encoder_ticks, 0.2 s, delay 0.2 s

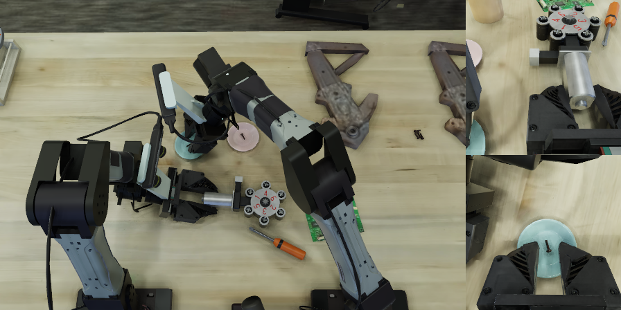R joints 34 139 118 -57 -32 -68, 375 126 21, -15 54 -83, 96 26 0, 24. L joints -1 114 42 -31 72 103, 229 65 14, -8 -95 -30, -100 8 0, 29. Camera -14 7 893, 38 1 -93, 1 -100 -1
2437,3630,3393,1402,1684,1279,24,2040,3349,2526,1697,2868,3225,29

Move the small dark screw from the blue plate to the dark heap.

2436,3625,3372,1416,1691,1292,8,2040,3349,2526,1697,2868,3225,0
